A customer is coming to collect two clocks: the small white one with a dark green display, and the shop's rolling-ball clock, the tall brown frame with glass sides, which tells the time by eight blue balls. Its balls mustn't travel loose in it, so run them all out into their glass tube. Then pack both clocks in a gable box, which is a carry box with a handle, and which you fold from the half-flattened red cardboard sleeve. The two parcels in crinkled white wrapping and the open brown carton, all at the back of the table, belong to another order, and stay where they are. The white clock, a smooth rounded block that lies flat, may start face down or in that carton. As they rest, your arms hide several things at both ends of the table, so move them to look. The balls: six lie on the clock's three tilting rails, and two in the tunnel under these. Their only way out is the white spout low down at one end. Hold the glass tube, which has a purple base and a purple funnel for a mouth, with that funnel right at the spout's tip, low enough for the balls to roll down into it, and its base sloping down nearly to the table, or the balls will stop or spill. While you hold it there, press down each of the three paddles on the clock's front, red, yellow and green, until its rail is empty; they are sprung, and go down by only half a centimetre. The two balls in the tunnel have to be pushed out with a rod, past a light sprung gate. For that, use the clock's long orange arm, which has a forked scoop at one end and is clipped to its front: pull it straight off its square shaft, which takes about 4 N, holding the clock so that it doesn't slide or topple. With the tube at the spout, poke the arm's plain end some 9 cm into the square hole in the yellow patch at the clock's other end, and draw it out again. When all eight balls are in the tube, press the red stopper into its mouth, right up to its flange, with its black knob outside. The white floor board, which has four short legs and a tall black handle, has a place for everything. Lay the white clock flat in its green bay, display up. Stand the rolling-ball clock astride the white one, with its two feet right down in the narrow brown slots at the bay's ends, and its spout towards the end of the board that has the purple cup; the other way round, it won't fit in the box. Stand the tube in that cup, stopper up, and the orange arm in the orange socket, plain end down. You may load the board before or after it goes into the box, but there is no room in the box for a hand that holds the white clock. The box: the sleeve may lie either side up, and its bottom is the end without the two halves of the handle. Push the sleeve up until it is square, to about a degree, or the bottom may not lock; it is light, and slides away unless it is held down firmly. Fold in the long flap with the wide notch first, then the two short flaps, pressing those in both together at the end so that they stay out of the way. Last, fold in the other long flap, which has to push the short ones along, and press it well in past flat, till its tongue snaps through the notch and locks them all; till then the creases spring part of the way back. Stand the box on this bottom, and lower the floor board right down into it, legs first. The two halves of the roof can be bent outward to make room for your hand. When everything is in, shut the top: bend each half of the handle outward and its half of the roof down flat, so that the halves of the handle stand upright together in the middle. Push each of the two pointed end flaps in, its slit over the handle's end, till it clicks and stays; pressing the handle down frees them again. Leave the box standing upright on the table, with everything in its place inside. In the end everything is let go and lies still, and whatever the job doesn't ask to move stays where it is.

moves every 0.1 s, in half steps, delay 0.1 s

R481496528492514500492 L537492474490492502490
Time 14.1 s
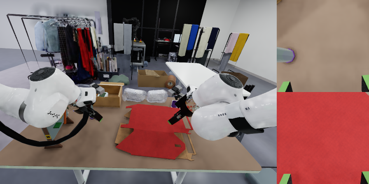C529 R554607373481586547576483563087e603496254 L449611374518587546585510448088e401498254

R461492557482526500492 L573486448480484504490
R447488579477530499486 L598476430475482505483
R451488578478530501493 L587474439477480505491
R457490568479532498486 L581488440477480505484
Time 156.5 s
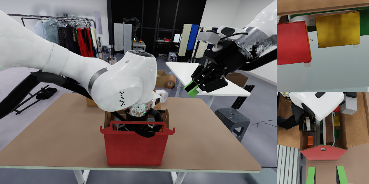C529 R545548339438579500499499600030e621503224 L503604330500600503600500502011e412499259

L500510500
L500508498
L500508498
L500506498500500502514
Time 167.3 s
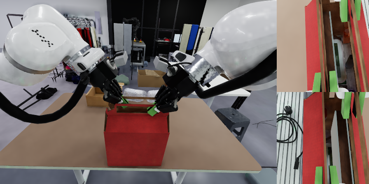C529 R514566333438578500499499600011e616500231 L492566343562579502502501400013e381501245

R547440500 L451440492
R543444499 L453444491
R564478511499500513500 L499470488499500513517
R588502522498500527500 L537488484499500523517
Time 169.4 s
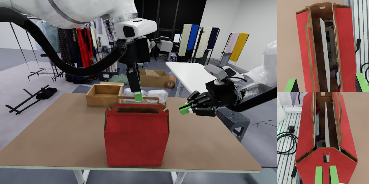C529 R543567338413549499499500600011e630505226 L504552338526597501501500400075e400498255

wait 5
L500538500
L500576500
L500594502502500498491
L502580500502498498491
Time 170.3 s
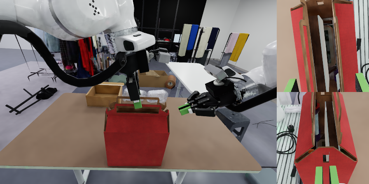C529 R543567338413550499499500600011e630505226 L504562338525597500502499400074e400498255

L500548498502500500475
L500532498502500500481
L500522502502500500469
L498526500500500500478
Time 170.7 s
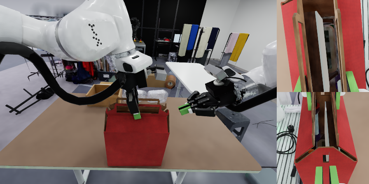C529 R543567338413550499499500600011e630505226 L503572337526597501502500400048e399498254

L500528500500500500475
L500530500500500500485
L502528502500500500479
L502524502500502500486
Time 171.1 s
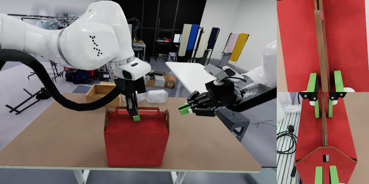C529 R543567338413550499499500600011e630505226 L503577337526597501503500400020e400498254

L502514502502502500485
L502508500502500500491
L502504500500500500493
L502502500500500500495
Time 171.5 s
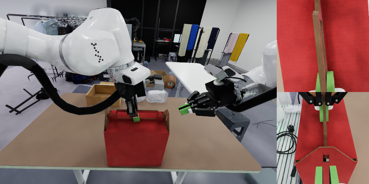C529 R543567338413550499499500600011e630505226 L503580338526597501502500400006e400498255

L502502500500500500495
L502502500500500500495
L502500500500500500514
L502500500500500500511
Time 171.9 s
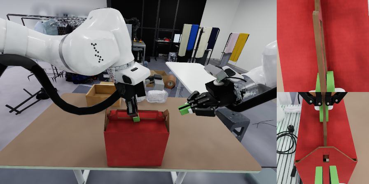C529 R543567338413550499499500600011e630505226 L503580338526597501502500400006e400498255

L502500500500500500510
hold
L502464500
L502426500
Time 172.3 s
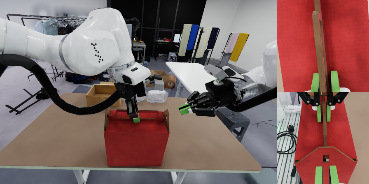C529 R543567338413550499499500600011e630505226 L503579338526597501502500400016e399498254

L484410499500500492500
L465426499501500485500
L430466498500500469500
L409484497501502457500
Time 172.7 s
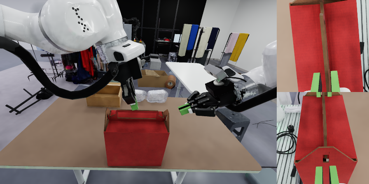C529 R543567338413550499499500600011e630505226 L499564338534594501502500400016e393499249

L393494496501500449500
L396492493501500449500
L409494495502502451500
L412502498502502451500
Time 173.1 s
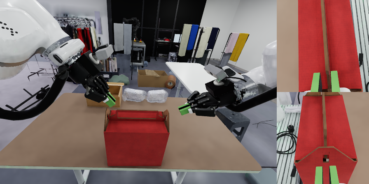C529 R543567338413550499499500600011e630505226 L479561337564577502503500400016e372506236

L428526497503500454500
L444538495503500458500
L471534498502502473500
L484518501501502484500
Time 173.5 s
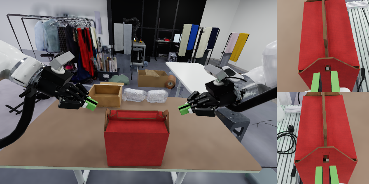C529 R543567338413550499499500600011e630505226 L464566337584554502503500400016e357516229

L496500503
hold
hold
hold
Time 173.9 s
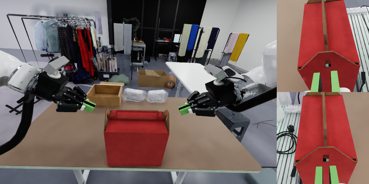C529 R543567338413550499499500600011e630504227 L463568337587550502502500400016e355518230

R474514501 L526514499
R449530501 L551528499
R443534502 L560532502
R458522503 L546522507
R476502501 L526504505
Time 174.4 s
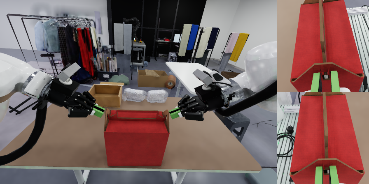C529 R534572338413550499499500600011e629502231 L472572336587550501502500400016e355515236

R480502500 L519502502
R480506500 L519504502
R480506502 L521504504
R480508500 L521506504
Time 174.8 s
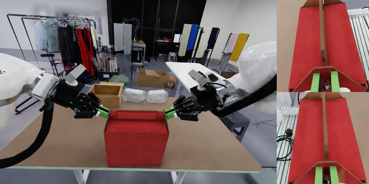C529 R530573338413550499499500600011e628502233 L476573336587550502502500400016e356514239

R480510500 L519506504
R485512499 L511506504
R496504501 L505502503
L502504502
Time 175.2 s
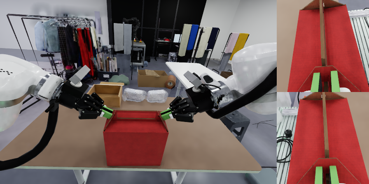C529 R527574338413550499499500600011e627501235 L479574337587550502502500400016e357513242

L502504502
L502504502
L502504502
L502504502
hold
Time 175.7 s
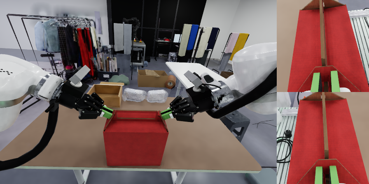C529 R527574338413550499499500600011e627501235 L479574337587550502502500400016e357513242

hold
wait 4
R525486501 L476490501
R549472502 L449474501
R573448499498498500526 L424448498500500500522
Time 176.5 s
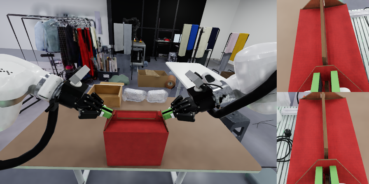C529 R530573338413550500499500600011e628502234 L477573337587550502502500400016e357513240

R577438498498498500526 L417434493500500500522
R569436500500498500540 L427436493498500502540
R564438501500500500540 L434440496498500502540
R543460499498498500536 L454458497500500500533
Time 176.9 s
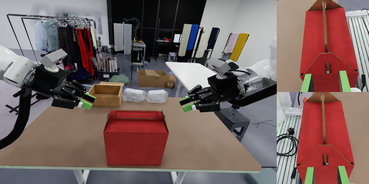C529 R544561338413549499499500600038e631506225 L462561337587549502503500400042e355519227

R527476501498498498527 L471476496500500500524
R506494501500498498518 L489494496498500502515
R500498502500500500508 L493496497498500502506
L496498499
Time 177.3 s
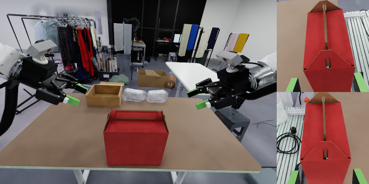C529 R549556338413550499498500600070e632507223 L457556337587549502502500400071e355521224

hold
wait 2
L496500499
hold
hold
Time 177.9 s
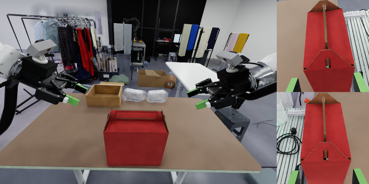C529 R549556338413549499498500600070e632507223 L457556337587550502502500400071e355521224

hold
hold
hold
hold
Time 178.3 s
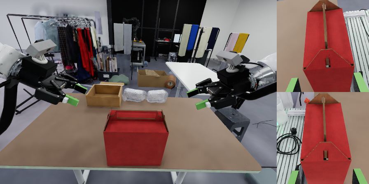C529 R549556338413549498498500600070e632507223 L457556337587550502502500400071e355521224

hold
hold
hold
hold
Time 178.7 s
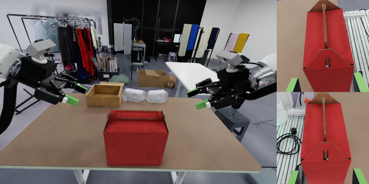C529 R549556338413549498498500600070e632507223 L457556337587550502502500400071e355521224

hold
hold
hold
hold
